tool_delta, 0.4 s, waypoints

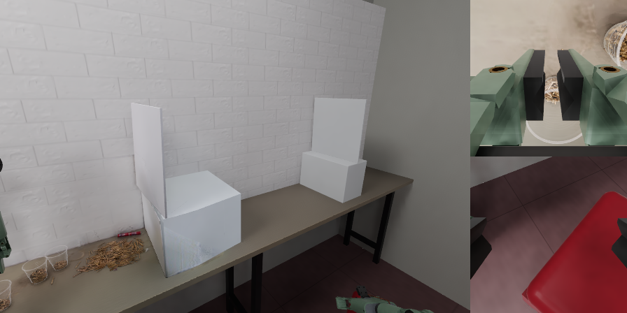R 430 753 647, 0 66 75, 100 -2 1, 75. L -721 516 546, -1 100 2, 83 0 56, 9. Base. Camera 609, 0 29 96, 100 0 0

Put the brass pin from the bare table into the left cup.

R500500500 L501500558501499493502 B500500500
